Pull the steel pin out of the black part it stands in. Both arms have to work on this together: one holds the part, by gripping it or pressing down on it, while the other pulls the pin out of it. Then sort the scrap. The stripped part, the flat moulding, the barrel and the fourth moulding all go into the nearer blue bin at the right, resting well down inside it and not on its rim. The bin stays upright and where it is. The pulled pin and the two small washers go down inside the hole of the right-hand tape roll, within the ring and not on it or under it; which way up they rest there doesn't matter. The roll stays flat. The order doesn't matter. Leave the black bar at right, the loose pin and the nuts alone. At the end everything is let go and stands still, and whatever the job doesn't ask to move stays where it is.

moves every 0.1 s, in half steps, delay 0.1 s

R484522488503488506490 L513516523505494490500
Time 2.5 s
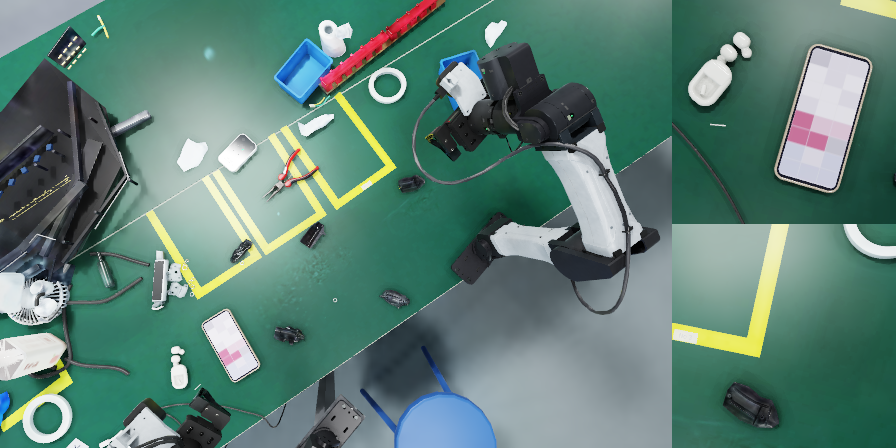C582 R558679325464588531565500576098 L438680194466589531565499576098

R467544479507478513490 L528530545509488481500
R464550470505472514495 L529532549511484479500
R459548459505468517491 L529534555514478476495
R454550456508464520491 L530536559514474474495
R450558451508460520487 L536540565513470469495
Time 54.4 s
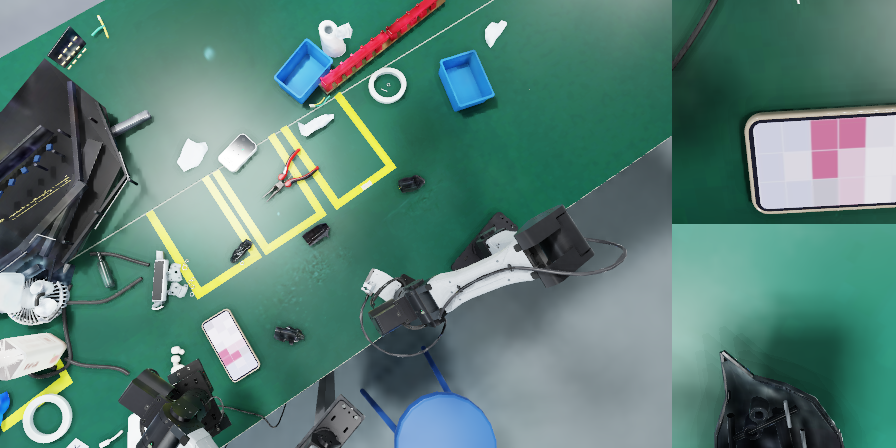C582 R545750238492600495545508589027 L436721191492600495451501587097

R501402551486498538490
R504432575499496523490
R508462582508492509490
R509486584514488498490
R508486582514488495490
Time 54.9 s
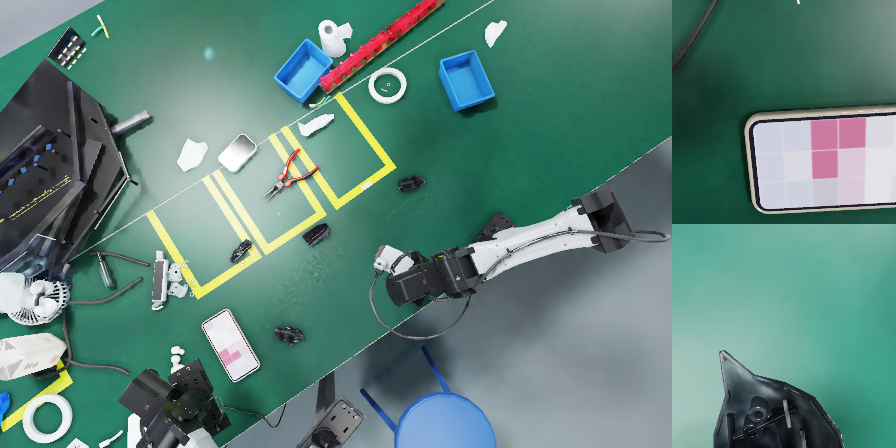C582 R544736250477597491545519587027 L436721191492600495451501587097

R504480581512488495490
R497474579510490496490
R491470579507490496490
R494474579506490492490
R498478578506490489490
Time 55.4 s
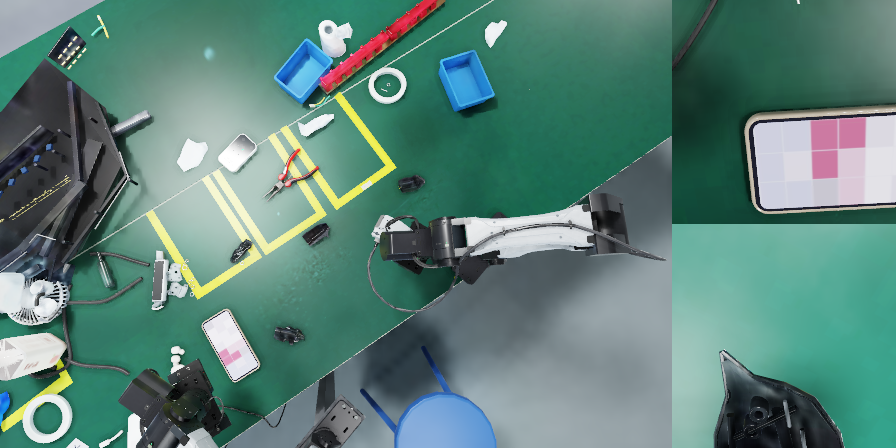C582 R547735269488599499546507588027 L436721191492600495451501587097

R501478578502488487490
R505478579501488486490
R505480579498488486490
R508482577497486494490
R512482578499484501490
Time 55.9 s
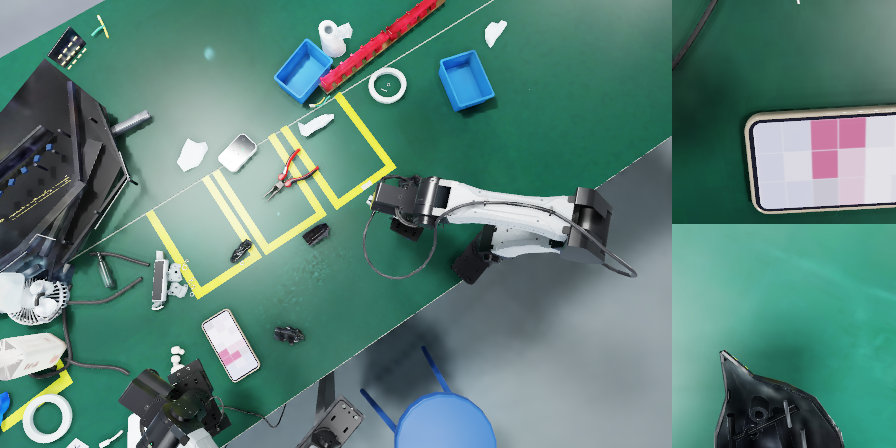C582 R549733286502600499547500588027 L436721191492600495451501587097

R517482577500484506490
R520482577500482506490
R522484577501480504490
R524486573501480504490
R527486573501478504490
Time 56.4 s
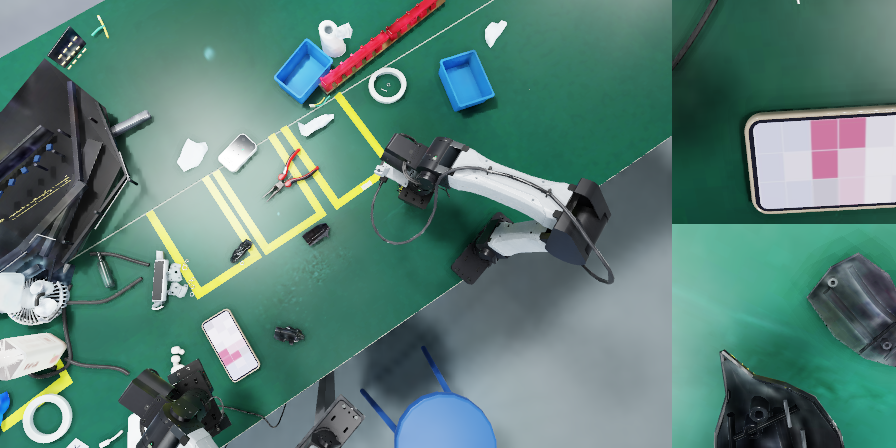C582 R555733303503600498543500590027 L436721191492600495451501587097

R529486576500478506490
R528486578500478506490
R528486575501476504490
R528486575503474506490
R528484575503472506490
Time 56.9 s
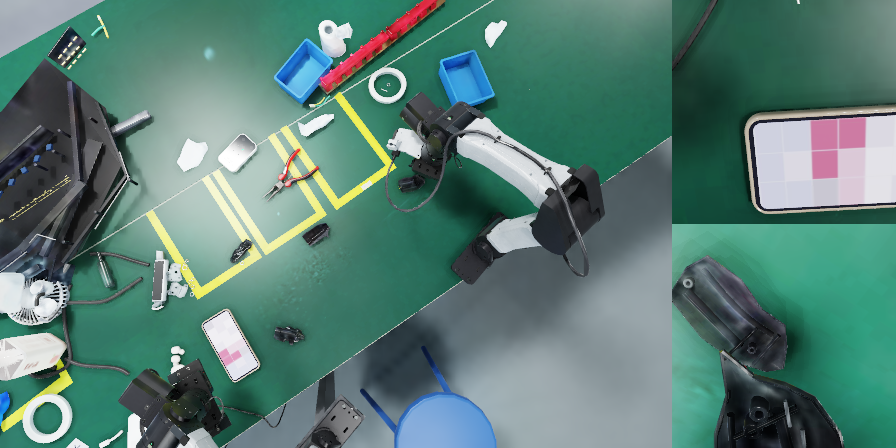C582 R562733320504600497536501593027 L436721191492600495451501587097

R529484576503470506490
R528486578503468506490
R528486575503468506490
R529486576504466504490
R529486576505466506490
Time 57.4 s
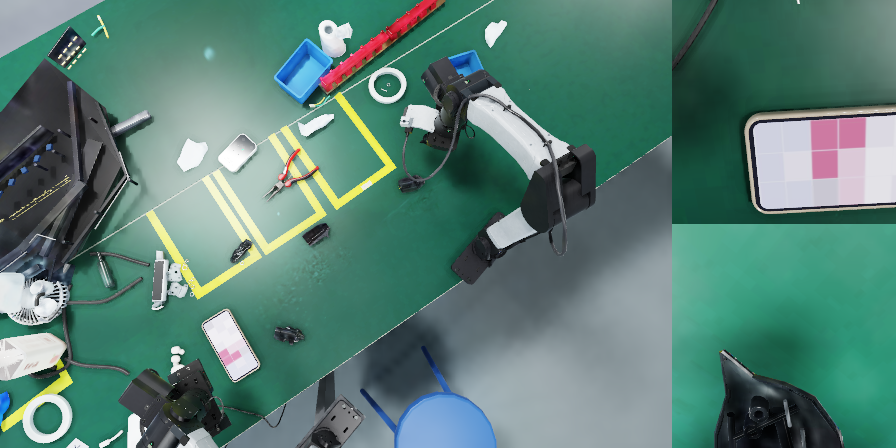C582 R570732336503600498523501597027 L436721191492600495451501587097

R529486576505466506490
R531486578507464505490
R531484578508460506490
R529484576510460505490
R529484576510460505490
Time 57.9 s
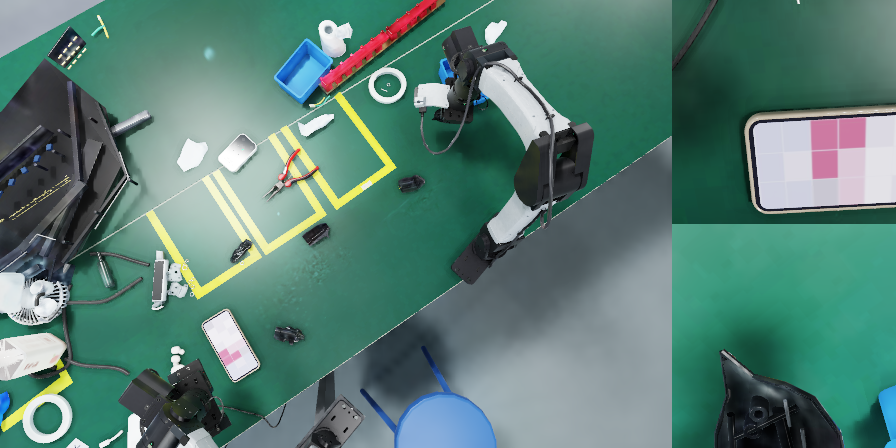C582 R578732353502600501504499600027 L436721191492600495451501587097

R529486576508458503490
R531486578510458502490
R531486578511456500490
R531484578511458500490
R532484579514458501490
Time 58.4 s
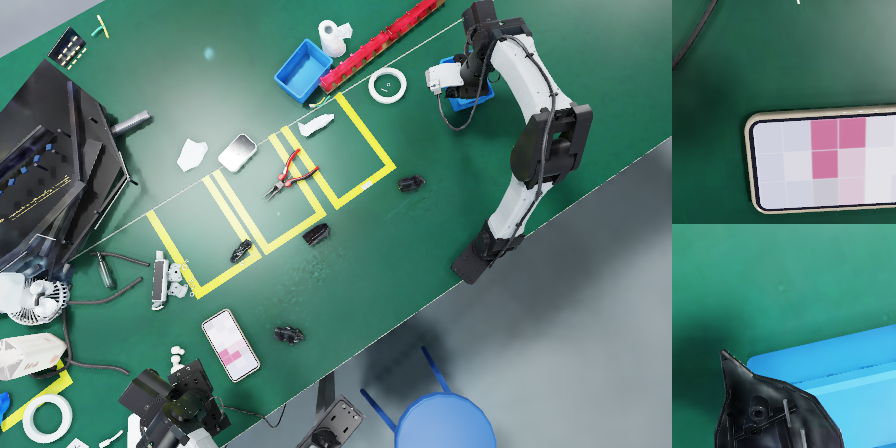C582 R585732369502600507481493598027 L436721191492600495451501587097

R532486576513460499490
R530502571508474500490
R528516569507488502490
R526522560503498503490
R517540539497500503490
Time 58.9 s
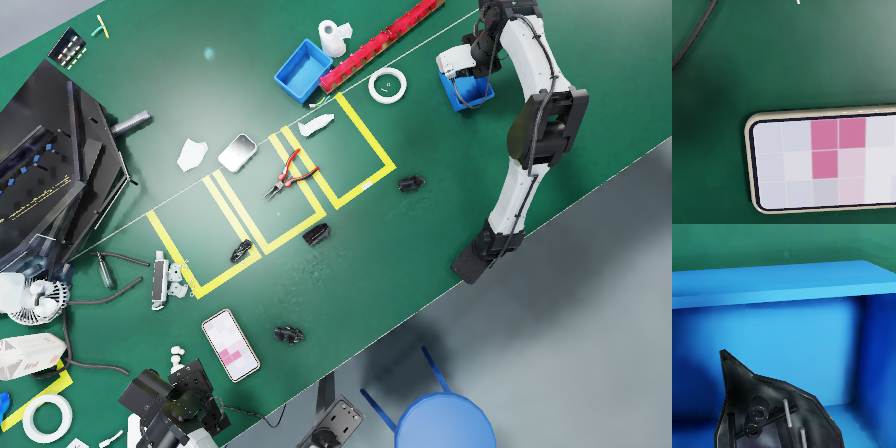C582 R593735385502599512466489593027 L436721191492600495451501587097

R506554521491500502490
R498564510486500502490
R497556508489500502490
R497542506491500502490
R497524506
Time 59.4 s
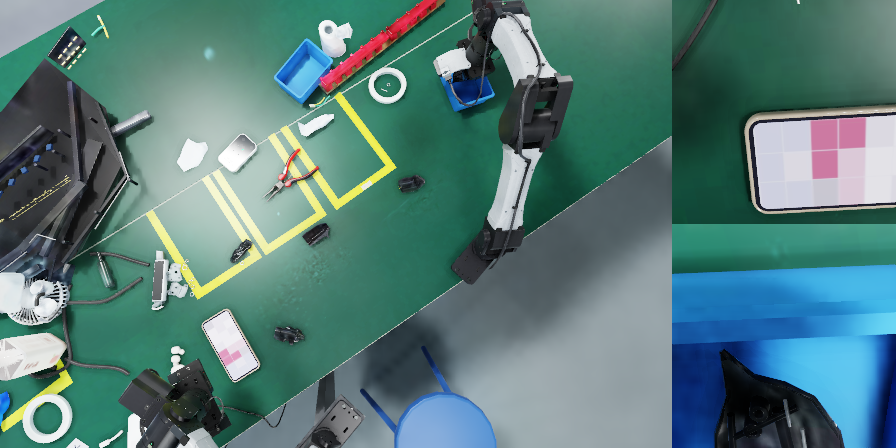C582 R595749388503600503466498594027 L436721191492600495451501587097

R497514508498500504490
R497508508
R497506508498500504490
R497498506
R497492508
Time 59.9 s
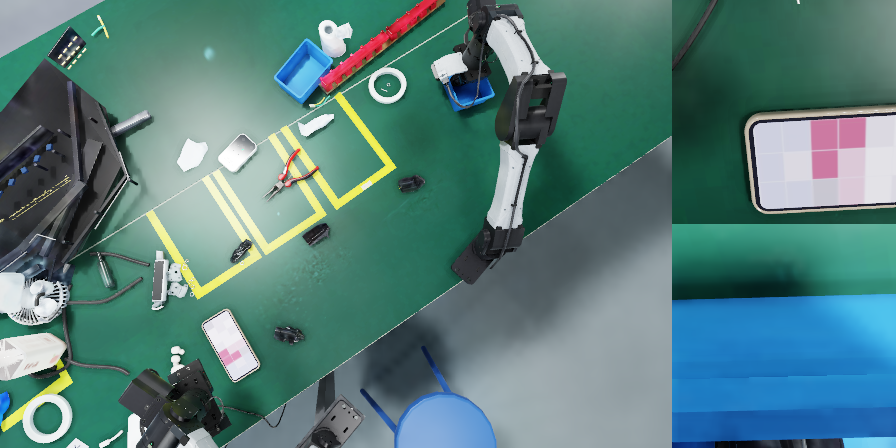C582 R595754388503600500466501594027 L436721191492600495451501587097

R497490506503502503514
R497490506503502503511
R497490503501502504509
R497490503
R497490503
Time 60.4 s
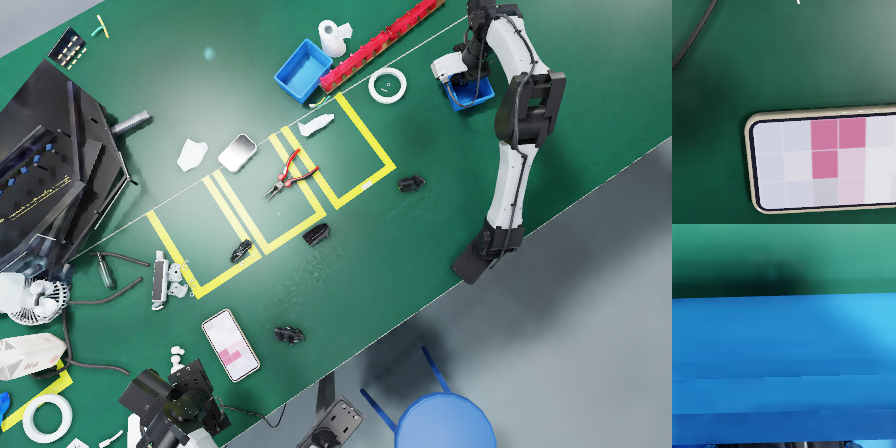C582 R594754389503600500466501594037 L436721191492600495451501587097

R497494503
R496488501503500503500
R496480501
R496442501513500502500
R497404503522500504500
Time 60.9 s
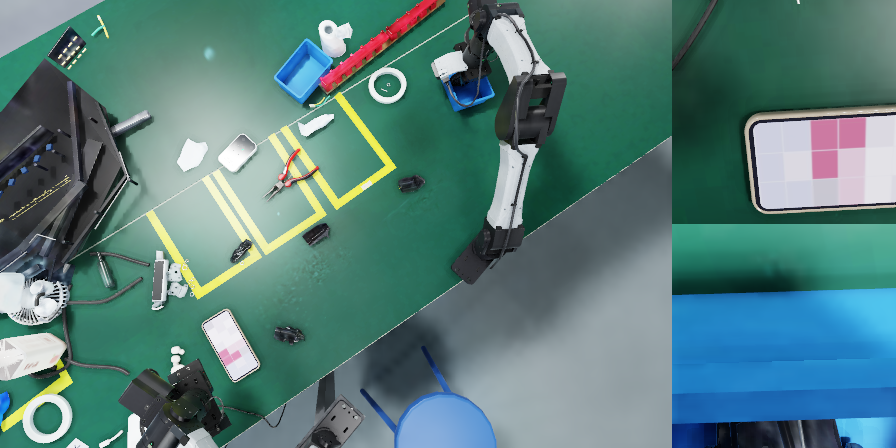C582 R594754389502600500466501594037 L436721191492600495451501587097

R497380503527500503500
R497374506528500504500
R497416500520500504500
R497458494508500503500
R499484490
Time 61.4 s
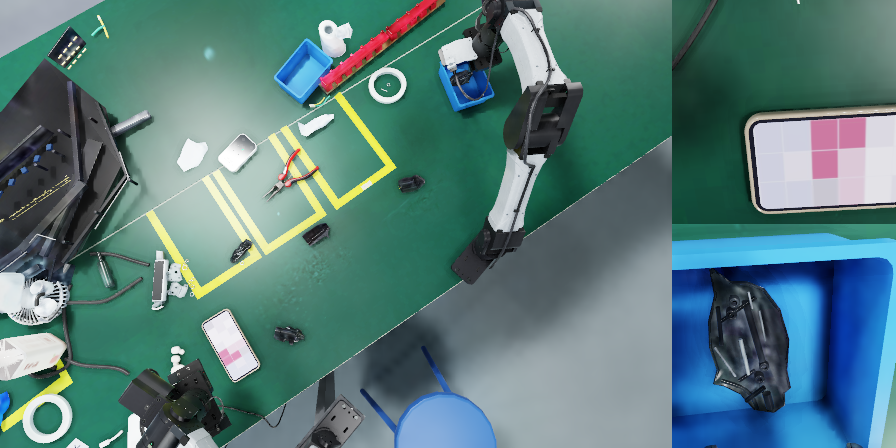C582 R594737390501599513466488593037 L436721191492600495451501587097

R500488492
R500488492
R500488492
R499488493
R499486496
R499486499
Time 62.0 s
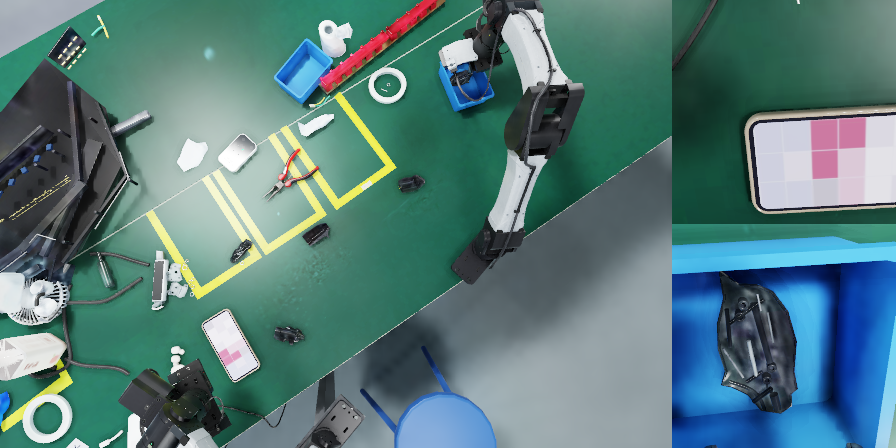C582 R594737389500599513466488593037 L436721191492600495451501587097

R500492500
hold
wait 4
R493502498
R469504493
R434504487500498500500
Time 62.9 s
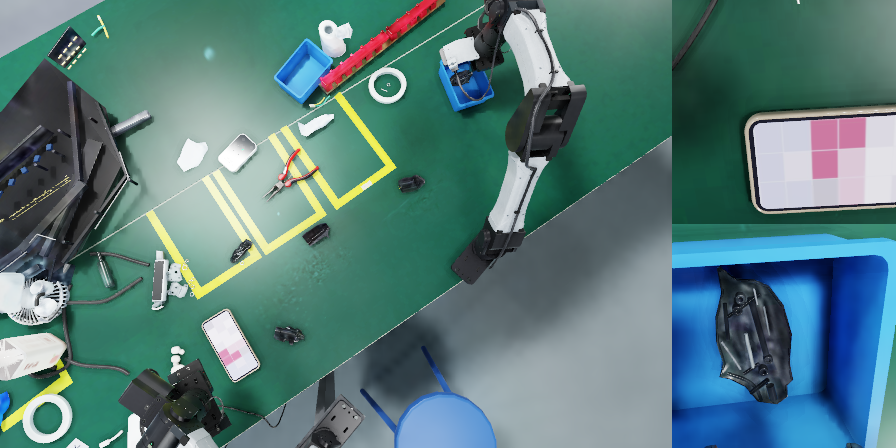C582 R594735389500599514467487593037 L436721191492600495451501587097

R392500480500496503500
R347494470504494504500
R322492455505494506500
R306492434503496506500
R298494411501498507500
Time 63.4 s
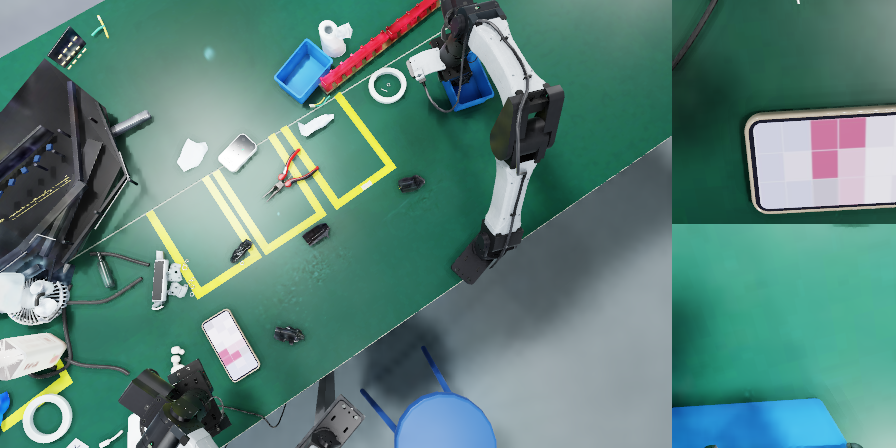C582 R570737382498599512460488591037 L436721191492600495451501587097

R294498388500500508500
R298498363498500510500
R305498342498502510500
R320498323497502508500
R339498308497504508500
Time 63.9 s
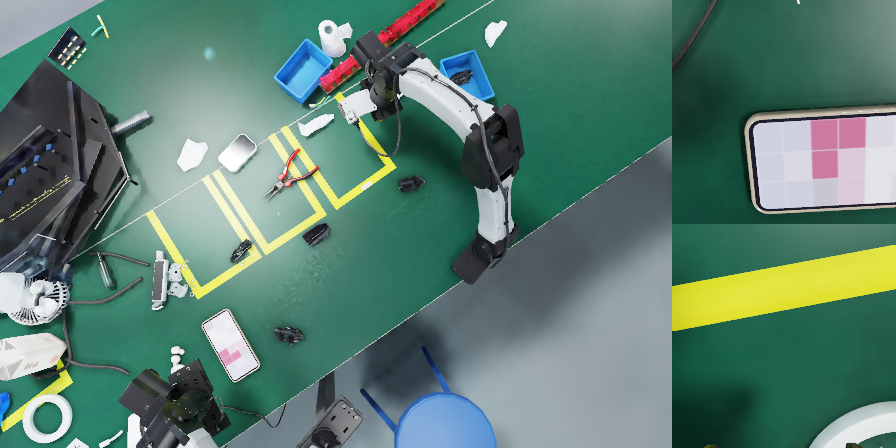C582 R528737354493599509452489587037 L436721191492600495451501587097

R364498299494504508500
R389498297494506508500
R410498302494506508500
R431498310495506507500
R450498325494506505500
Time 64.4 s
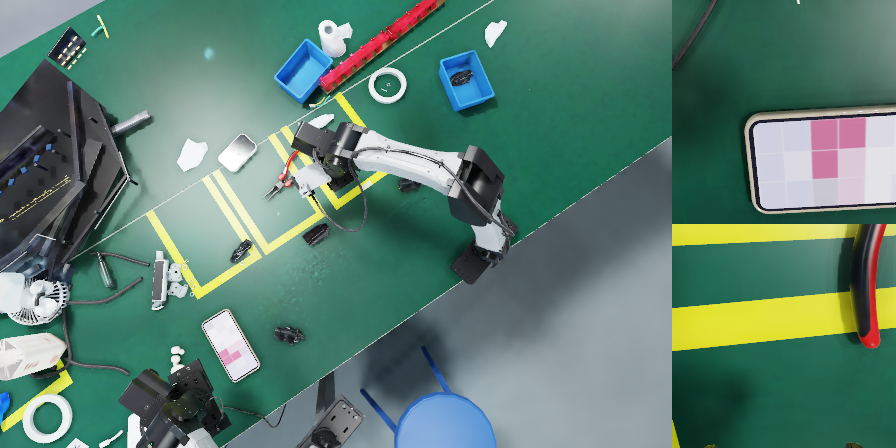C582 R502738311490599505446490584037 L436721191492600495451501587097

R467498346494506505500
R478498373497506506500
R486498402497506506500
R490496436498506504500
R490494468498506504500
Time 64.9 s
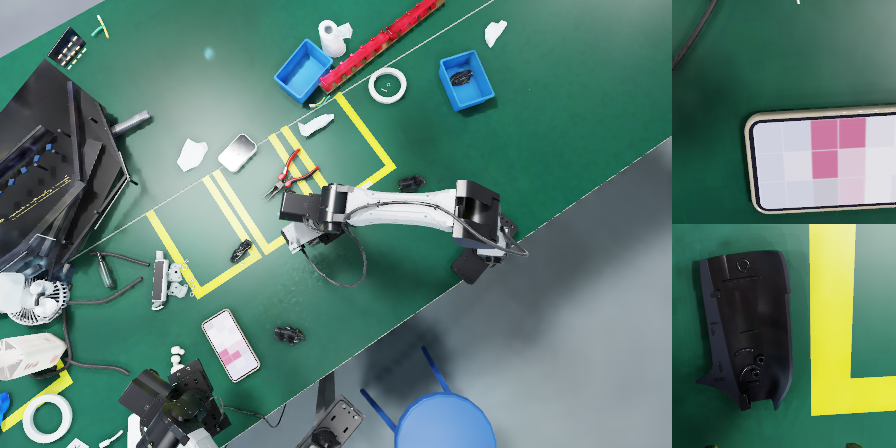C582 R498739283489599501445493583037 L436721191492600495451501587097

R491494484501506504500
R491496490
R491494490
R491496490
R491494490
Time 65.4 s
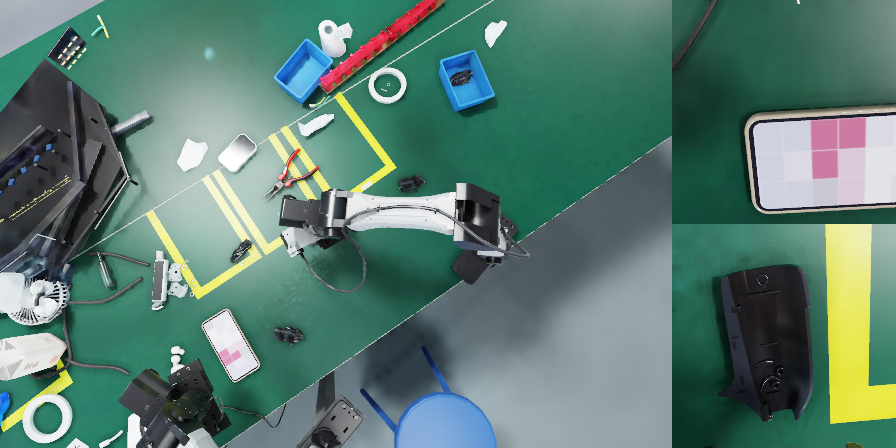C582 R498739281489599501447493585037 L436721191492600495451501587097

R492496491
R496496496
R497496500
hold
hold
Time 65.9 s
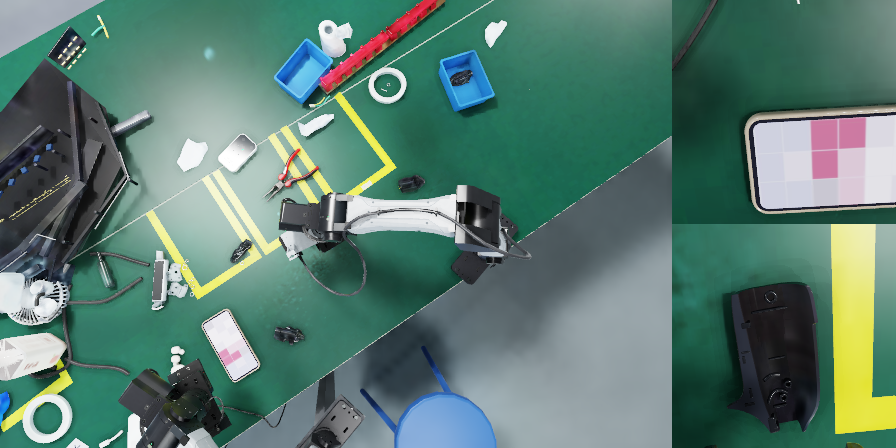C582 R497738280487599501447492585037 L436721191492600495451501587097

hold
hold
R496522498500492494519
R493544498500484489519
R490564498499482484514
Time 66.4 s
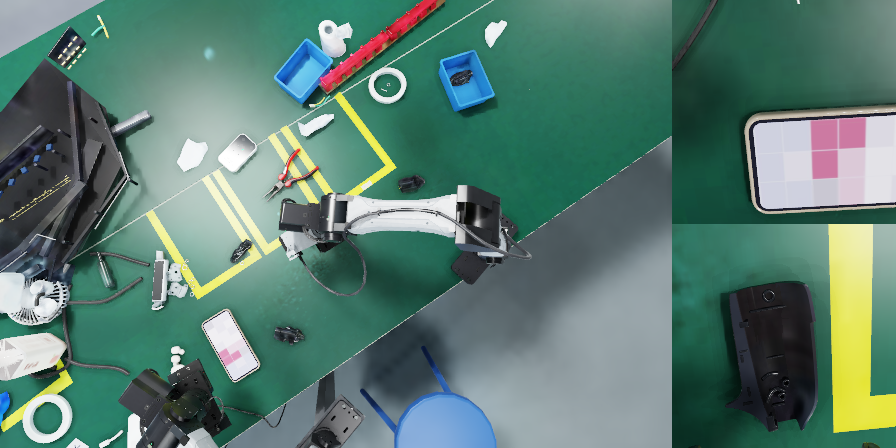C582 R497738280487599502447492584051 L436721191492600495451501587097

R490576498499484482506
R493570498498488483500
R492556500499492487500
R492546500499494490500
R494544500499496490500
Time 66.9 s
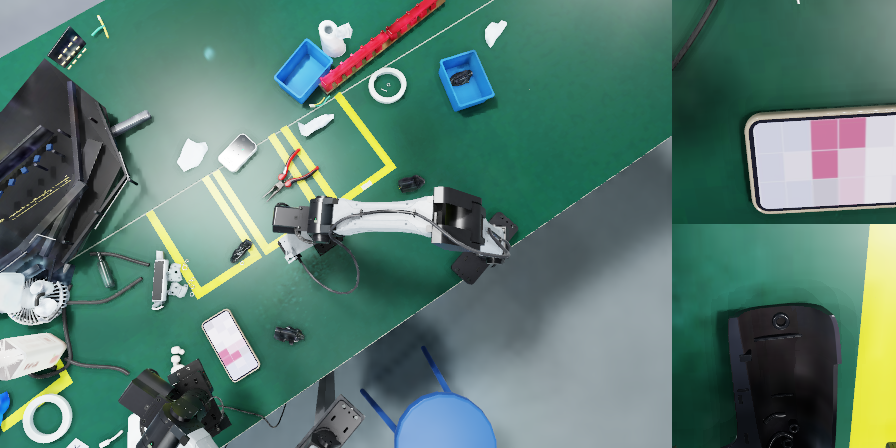C582 R496748280495600501441496581061 L436721191492600495451501587097

R494542500499496490500
R494536500499496490500
R494536500499496490500
R497538500499496490500
R499540499499496490500
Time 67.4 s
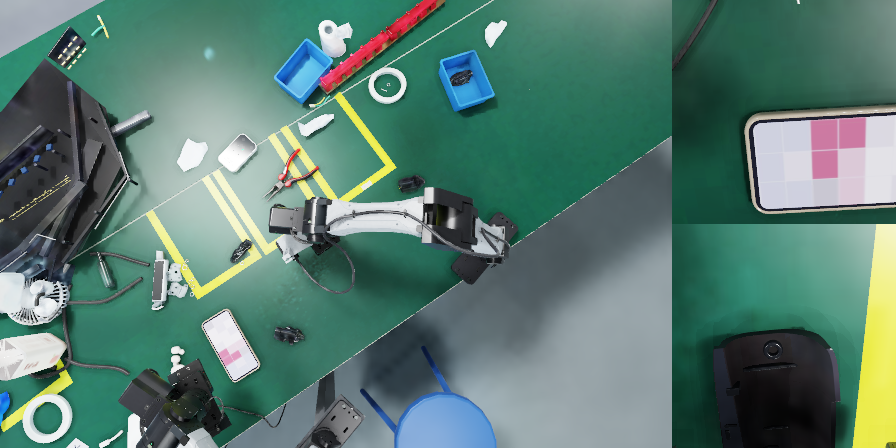C582 R495751280497600501441497581061 L436721191492600495451501587097

R501538499499496490500
R501532499499496490500
R501526499499496493500
R501524499499496493500
R501524499499496493500
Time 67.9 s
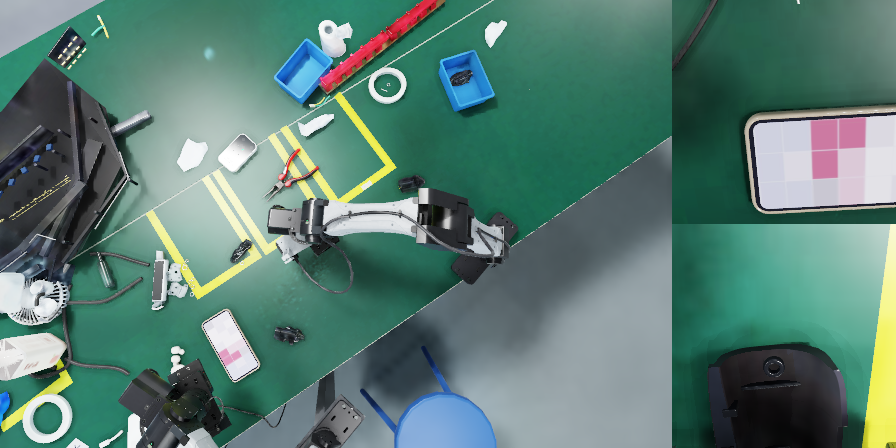C582 R495753280498600501441498581061 L436721191492600495451501587097

R503524500499496493500
R503520500499496493500
R501512499
R499504501
hold
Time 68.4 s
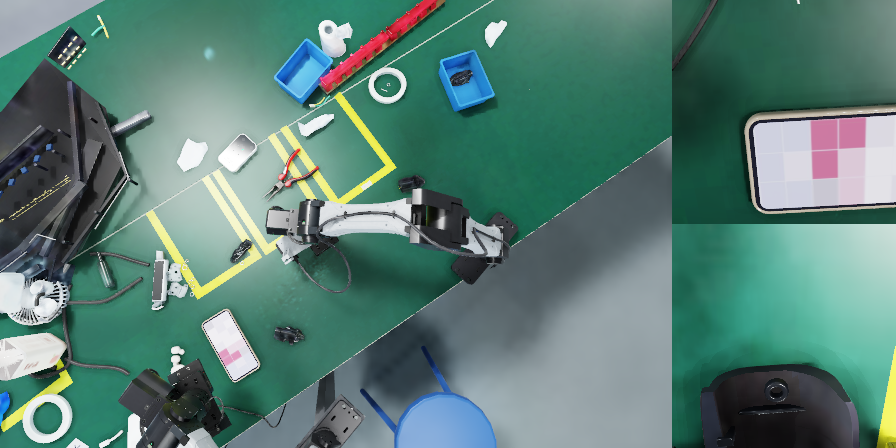C582 R495756280501600501440500580061 L436721191492600495451501587097

hold
R500502500500500500460
R500502500500502500460
R503502500500502500461
R503502500500502500467
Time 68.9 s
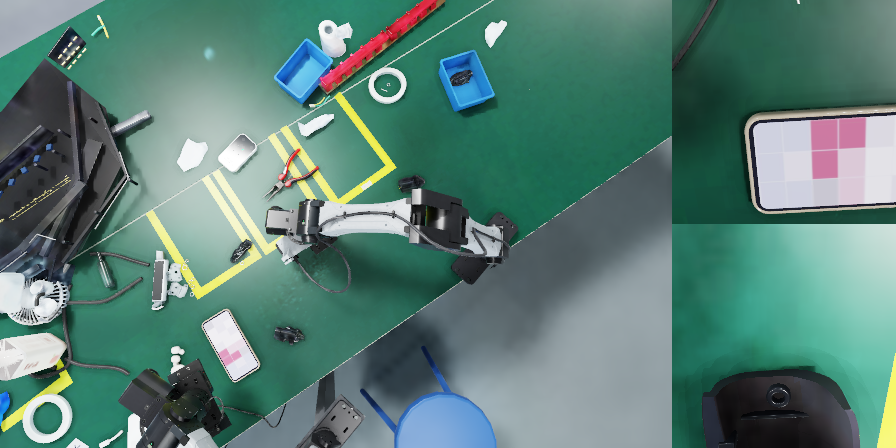C582 R495756280501600500439500579034 L436721191492600495451501587097

R503502500500500500468
R503502500500500500467
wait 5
R503502500
hold
hold
R503464500501500507490
R503428500502500517490
R509390513503502524490
R507356526504504534490
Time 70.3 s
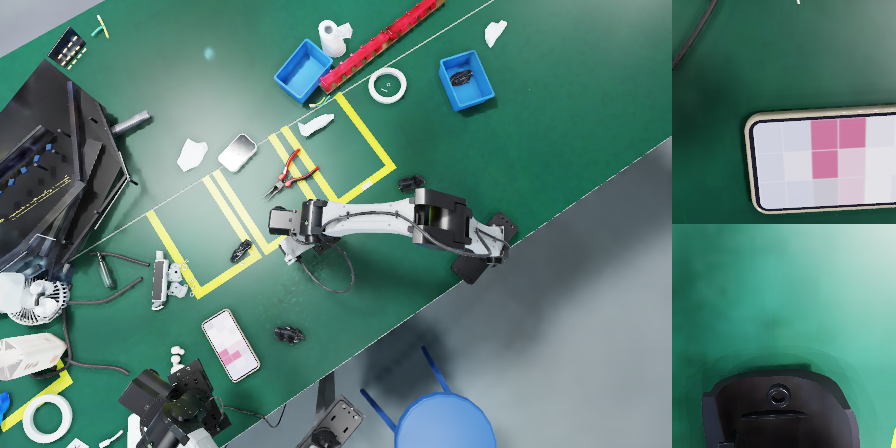C582 R497754280501600500439500579034 L436721191492600495451501587097

R521378543505502528490
R541420560504498516490
R554460570504496504490
R558478569504496499490
R558474566
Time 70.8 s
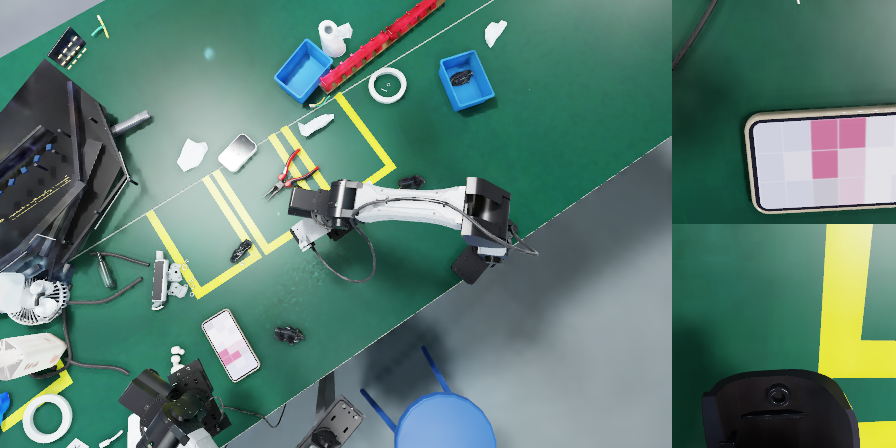C582 R504739288491600502440493580034 L436721191492600495451501587097

R557468567504496502490
R558466569
R560470568504498502490
R562472565
R562474565504500502490
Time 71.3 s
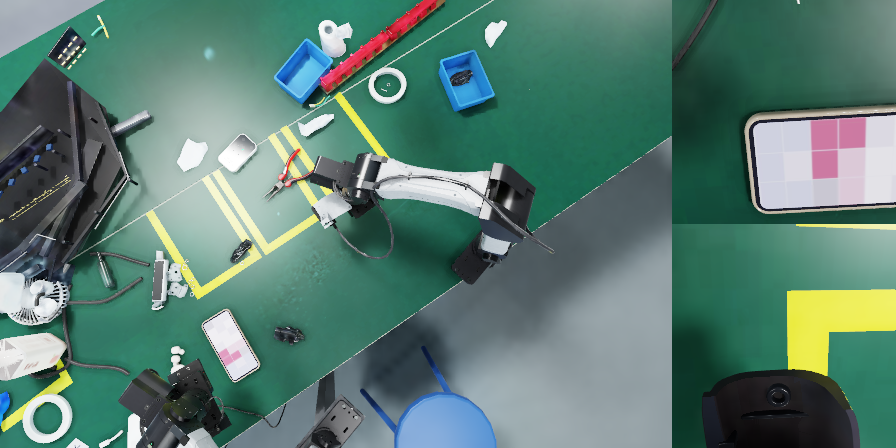C582 R517738300494600503440494580034 L436721191492600495451501587097

R562474565
R564474563503500500490
R564474563503502500490
R564474563
R565476562504502502490
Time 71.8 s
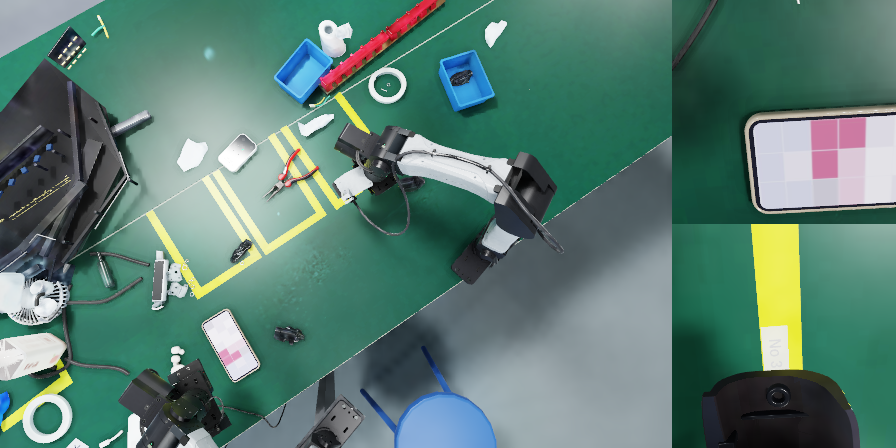C582 R529737313496600504443495582034 L436721191492600495451501587097

R565476562504502502490
R567478561504504502490
R567478561504504502490
R567476561504504502490
R567476561504504502490
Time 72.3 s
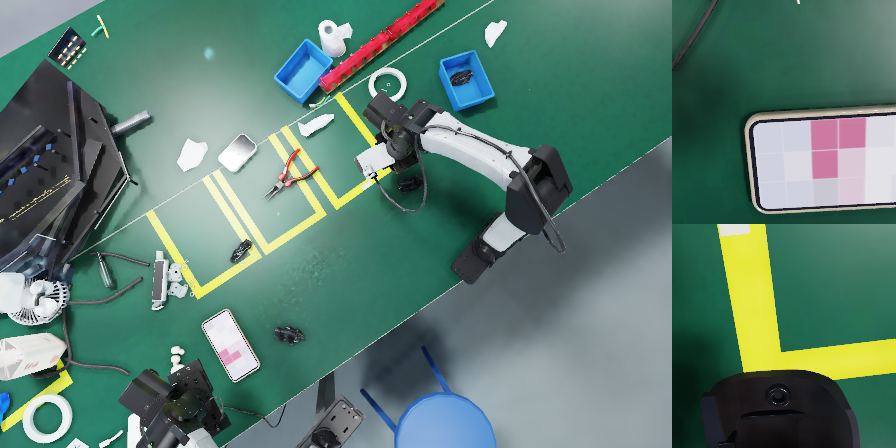C582 R542736326497600505448494585034 L436721191492600495451501587097

R566476559504504502490
R566476559506504503490
R564474561507502502490
R563474562507502502490
R561472566508502503490
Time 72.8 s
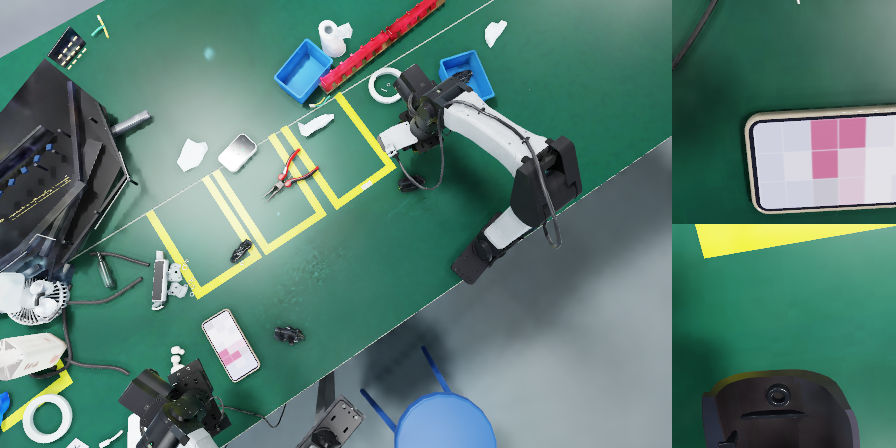C582 R556736338498600505453495588034 L436721191492600495451501587097

R561472572508502503490
R561474572507502502490
R561480569506500500490
R562484568506500500490
R562482568508500500490
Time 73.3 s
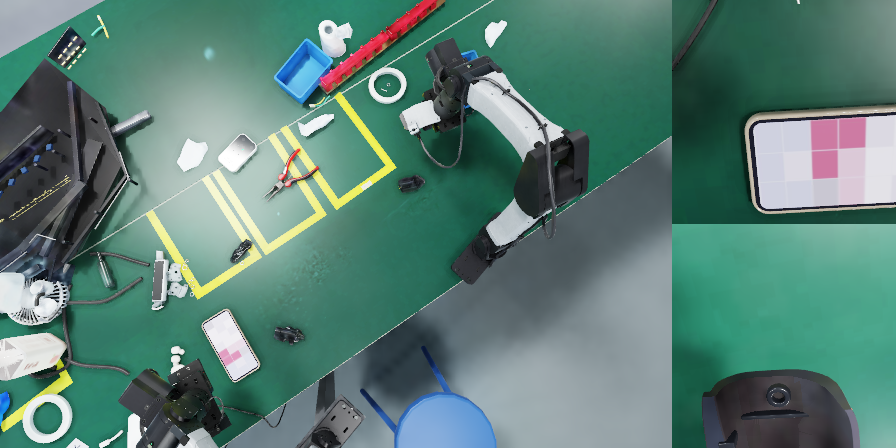C582 R569734350498600508457492590034 L436721191492600495451501587097

R561482569508498500490
R564482569507498499490
R564482569507498499490
R565482568510500499490
R567482569510502499490
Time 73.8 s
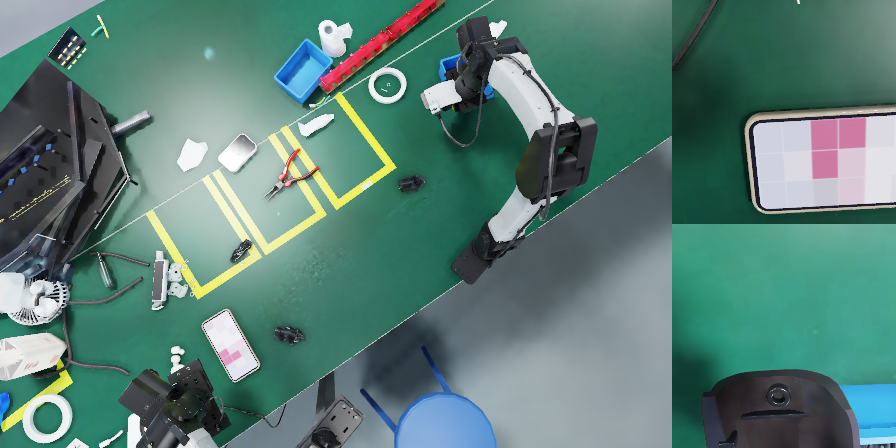C582 R582734363499599511459489591034 L436721191492600495451501587097

R565482568510504499490
R564502566504508499490
R561520561499512499490
R554528553496512498490
R538544533490508498490
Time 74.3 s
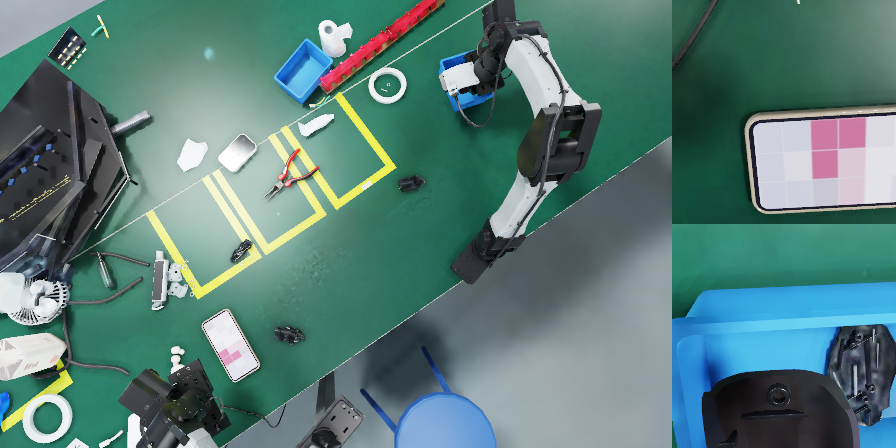C582 R594736375501599513464488593034 L436721191492600495451501587097

R522554521486504499490
R514556512486502499490
R511542512489502500490
R511524512494502500490
R511512515499502501490
